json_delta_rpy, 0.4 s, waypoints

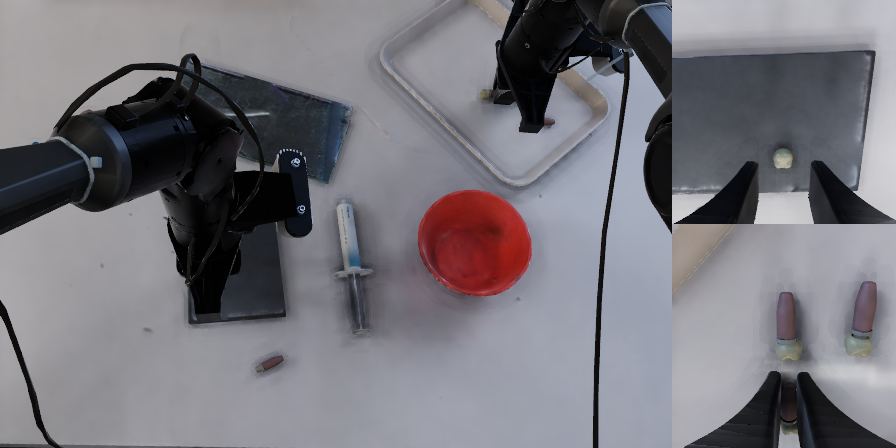R 484 -221 18, 9 5 -99, -100 1 -9, 8. L 258 88 45, -1 0 -100, -99 -10 1, 28. Camera 4 8 704, 41 -5 -91, 2 -100 6

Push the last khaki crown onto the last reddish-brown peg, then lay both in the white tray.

{"right": {"position": {"x": 2.3, "y": -0.6, "z": -2.0}, "rotation": {"roll": -0.5, "pitch": -0.6, "yaw": 0.4}, "grip": 0.00}, "left": {"position": {"x": -0.8, "y": 1.3, "z": -16.7}, "rotation": {"roll": 0.0, "pitch": -0.6, "yaw": -0.6}}}
